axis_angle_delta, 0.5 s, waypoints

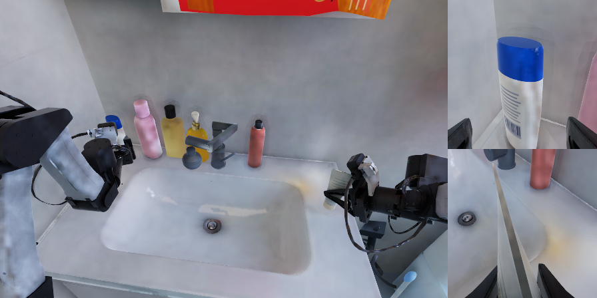R 330 -257 102, 55 72 -42, 80 -59 4, 26. L 469 365 110, 93 36 -7, 36 -93 0, 69. Camera -79 -21 554, 77 7 -63, 8 -100 0

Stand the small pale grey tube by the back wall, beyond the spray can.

right position: 6.2 1.2 1.3; rotation: 0.07 0.04 -1.00 30.3; gripper: 1.2
left position: 0.0 0.0 0.0; rotation: -0.63 0.54 0.56 0.3; gripper: 7.0
